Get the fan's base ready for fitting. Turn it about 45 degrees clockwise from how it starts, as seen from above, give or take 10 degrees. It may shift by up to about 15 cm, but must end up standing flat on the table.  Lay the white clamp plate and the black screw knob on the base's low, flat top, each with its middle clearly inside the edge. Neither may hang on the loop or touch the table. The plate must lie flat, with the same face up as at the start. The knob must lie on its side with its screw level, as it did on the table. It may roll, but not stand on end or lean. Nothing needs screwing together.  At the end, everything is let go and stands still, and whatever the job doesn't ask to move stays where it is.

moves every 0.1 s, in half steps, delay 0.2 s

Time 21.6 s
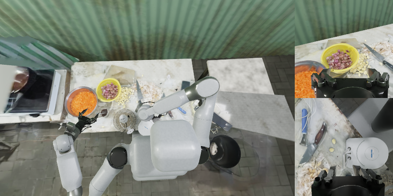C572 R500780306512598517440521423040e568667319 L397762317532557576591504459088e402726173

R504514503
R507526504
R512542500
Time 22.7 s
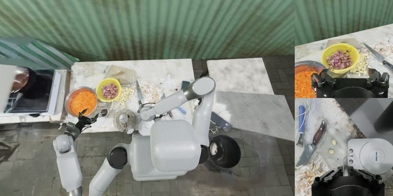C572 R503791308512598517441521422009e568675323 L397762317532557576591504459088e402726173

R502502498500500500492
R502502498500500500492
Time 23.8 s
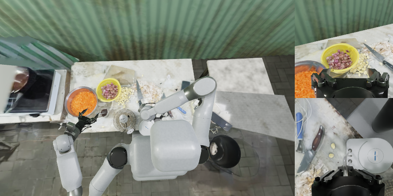C572 R504790307514598515435520427008e568673322 L397762317532557576591504459088e402726173

R527496489500540500492
R523498488500544500492
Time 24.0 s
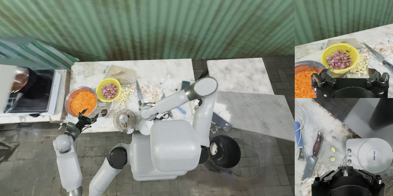C572 R506789306516598513424521439008e570671321 L397762317532557576591504459088e402726173

R521498486500544500492e504482489
R517498487502540498492e500480488
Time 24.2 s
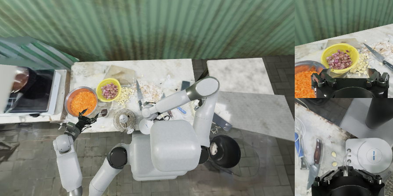C572 R509789304518598510415520451008e571670320 L397762317532557576591504459088e402726173

R516498489502536498492
R513500488500530500492
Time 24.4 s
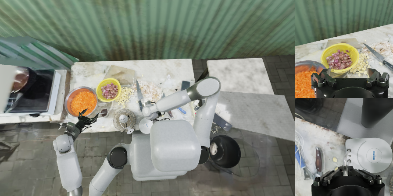C572 R510789303519598507408520466008e572669320 L397762317532557576591504459088e402726173

R510500490500528500492
R505502495500516500492
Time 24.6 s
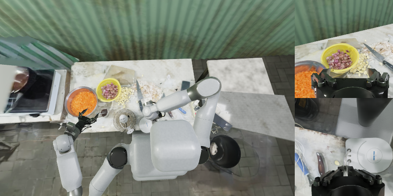C572 R511789301520598505405521477008e572668319 L397762317532557576591504459088e402726173

R502508498e494494499
R500510500e492496498
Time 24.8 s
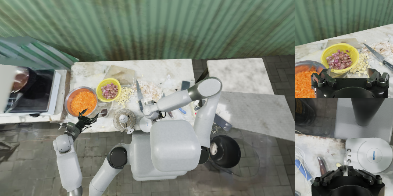C572 R512789301521598503403521486008e573668319 L397762317532557576591504459088e402726173

R500508500
R500504500
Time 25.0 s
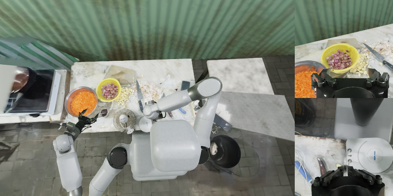C572 R512790301521598503403521487008e572668319 L397762317532557576591504459088e402726173

hold
hold
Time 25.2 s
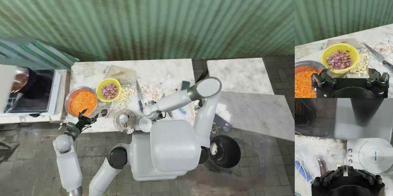C572 R512790301521598503403521487008e572668319 L397762317532557576591504459088e402726173

hold
R498502500500500500524
R500502500500500500524
R500500500500500500520
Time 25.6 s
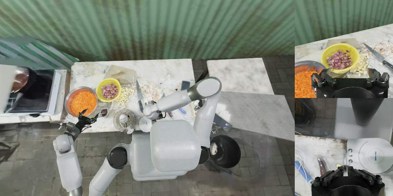C572 R512791301521598503403521487010e572668319 L397762317532557576591504459088e402726173

R500500498500500500506
hold
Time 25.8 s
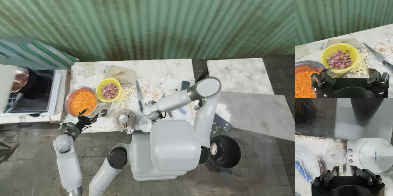C572 R512791301521598503403521487028e571668319 L397762317532557576591504459088e402726173

hold
hold
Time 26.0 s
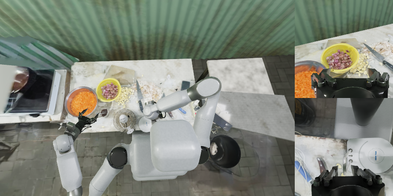C572 R512791301521598503403521487031e572668319 L397762317532557576591504459088e402726173

R496478499
R490458498
R488444518502504502540
R493442533502510502540
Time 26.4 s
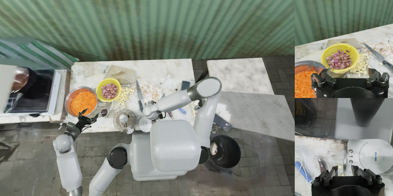C572 R512788300521598503403521486031e572667318 L397762317532557576591504459088e402726173

R509472567503532505529e538476475
R523504592505550507511e544492482
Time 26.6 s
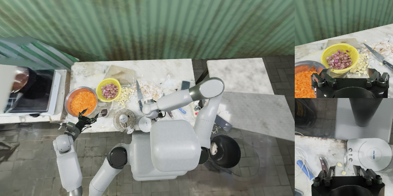C572 R511783302521598502403521488052e574664316 L397762317532557576591504459088e402726173

R537520611505558507500
R536522615503558507500
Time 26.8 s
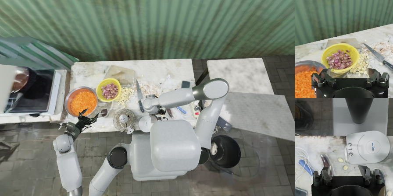C572 R512781309519598501402519501070e578663314 L397762317532557576591504459088e402726173

R538526618503560507500
R536526619505560507500
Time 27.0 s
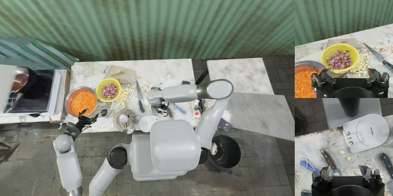C572 R516783321517599499404516522072e583665314 L397762317532557576591504459088e402726173

R538526618505558507500e522522504
R538526618503558507500e515524507
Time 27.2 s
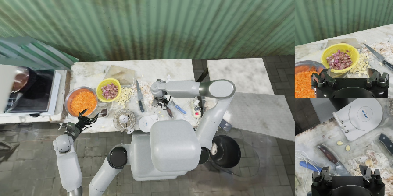C572 R519786333514599497410514542072e587668314 L397762317532557576591504459088e402726173

R542524620503558507500
R541526622504558509500
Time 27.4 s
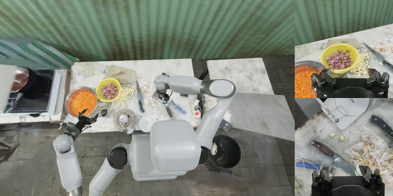C572 R523789345510599496420511559072e589671315 L397762317532557576591504459088e402726173

R541526622505560507500
R542526620505560507500
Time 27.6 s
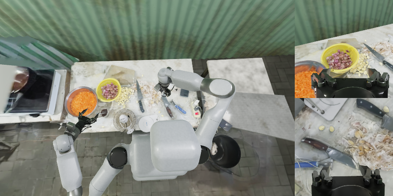C572 R527791357507600495434508575072e590674316 L397762317532557576591504459088e402726173

R538526618505560507500
R539526614505560507500
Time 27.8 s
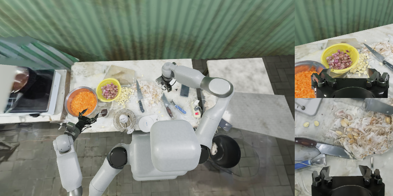C572 R531794369503600495451506587072e591679318 L397762317532557576591504459088e402726173

R531528602504560509500
R529528591504560509500
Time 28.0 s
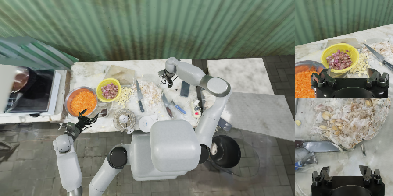C572 R535797381500600496471503596072e590684320 L397762317532557576591504459088e402726173

R529548589503538505500
R532564594502516502500
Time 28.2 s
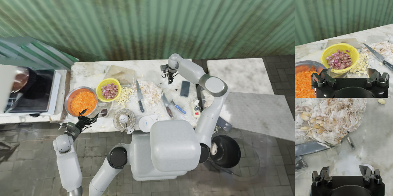C572 R537799389497600498487502599072e590688322 L397762317532557576591504459088e402726173

R528576575500512502500
R531578561502514500500
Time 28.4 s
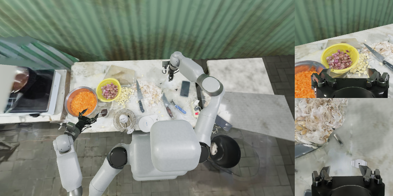C572 R541805400494600499503501600072e586695325 L397762317532557576591504459088e402726173

R521562539502510500500
R513544527502508500500
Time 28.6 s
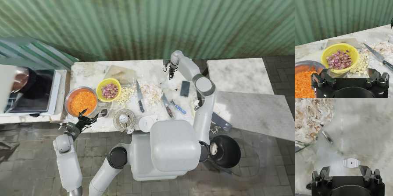C572 R544813407494600500507501600072e581703328 L397762317532557576591504459088e402726173

R505518517
R499504506
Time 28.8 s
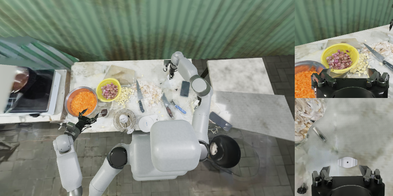C572 R546819410494600500510500600072e577709329 L397762317532557576591504459088e402726173

R498498502
hold
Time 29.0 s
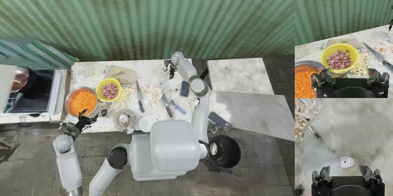C572 R546821411495600501511500599072e576711329 L397762317532557576591504459088e402726173

hold
hold
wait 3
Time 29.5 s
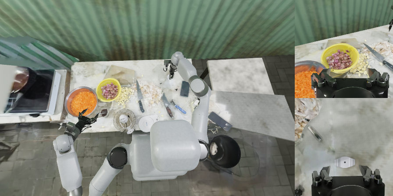C572 R546821411494600501511500599072e576711329 L397762317532557576591504459088e402726173

hold
R500502502
R498506502
R498510502
R494510499
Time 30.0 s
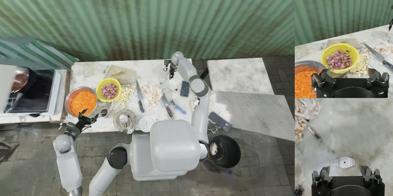C572 R546821411494600501511500599072e576711329 L397762317532557576591504459088e402726173

R496508501
R496508501
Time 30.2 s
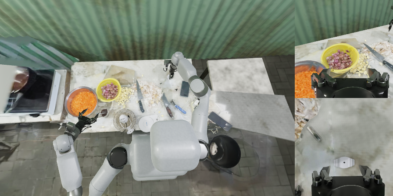C572 R546822412494600501511500599072e576712329 L397762317532557576591504459088e402726173

R494512499498500502500
R494510499
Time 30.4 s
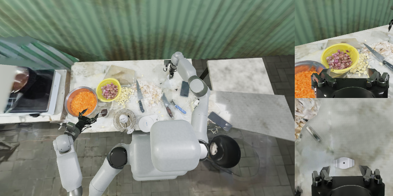C572 R546822412494600501511499599072e575713329 L397762317532557576591504459088e402726173

R498508500
R496508499
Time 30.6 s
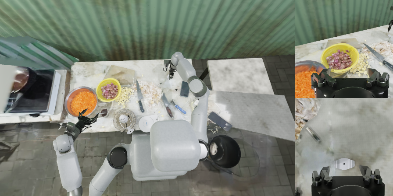C572 R545823412493600501511500599072e575714329 L397762317532557576591504459088e402726173

R494512499
R494510499
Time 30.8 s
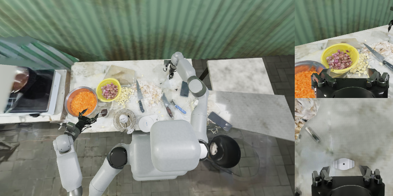C572 R546823412493600501511500599072e574714329 L397762317532557576591504459088e402726173

R496508499
R498510500
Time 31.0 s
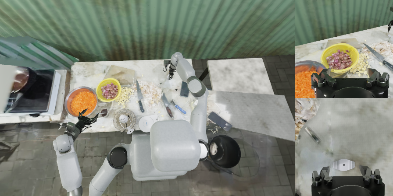C572 R545824412493600501511500599072e573715329 L397762317532557576591504459088e402726173

R496508497
R496508497
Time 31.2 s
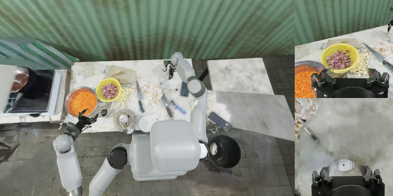C572 R545825412493600501511500599072e573715329 L397762317532557576591504459088e402726173

R496510499
R496508499
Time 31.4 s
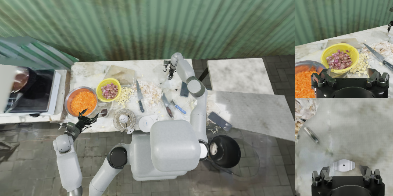C572 R545826412493600500511500599072e573716329 L397762317532557576591504459088e402726173

R496508497
R498506500
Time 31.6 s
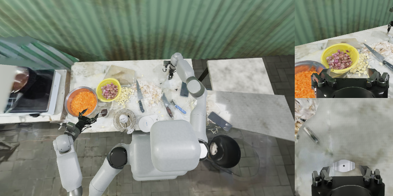C572 R545826412493600500511500599072e572716330 L397762317532557576591504459088e402726173

R498508498
R498508498
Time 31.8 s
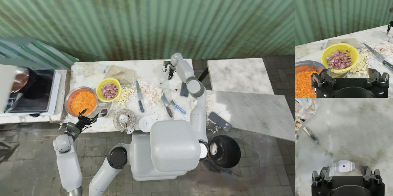C572 R545827412493600501511500599072e572717330 L397762317532557576591504459088e402726173

R496508497
R496508499
